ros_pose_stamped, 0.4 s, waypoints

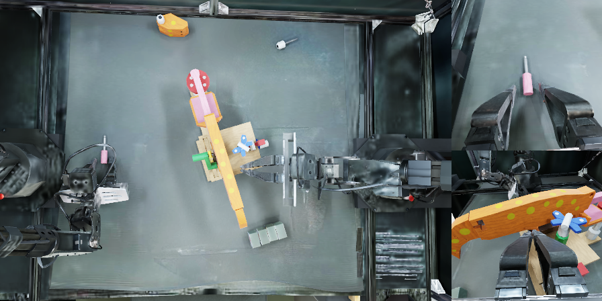R 7 -73 167, 0 97 -24, 100 -1 -4, 0. L 22 276 18, 80 3 -59, 3 -100 -1, 33. Camera 10 10 846, 5 -6 -100, 1 -100 6
right_pose: {position: {x: 0.0075, y: -0.0730, z: 0.1674}, orientation: {x: -0.568, y: -0.545, z: -0.425, w: 0.446}}
right_gripper: {position: 0.0000}
left_pose: {position: {x: 0.0215, y: 0.2756, z: 0.0185}, orientation: {x: -0.892, y: -0.009, z: -0.451, w: 0.012}}
left_gripper: {position: 0.0327}

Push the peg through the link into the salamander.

right_pose: {position: {x: 0.0075, y: -0.0731, z: 0.1674}, orientation: {x: -0.568, y: -0.545, z: -0.425, w: 0.446}}
left_pose: {position: {x: 0.0302, y: 0.2753, z: 0.0115}, orientation: {x: -0.893, y: -0.007, z: -0.450, w: 0.011}}
left_gripper: {position: 0.0335}
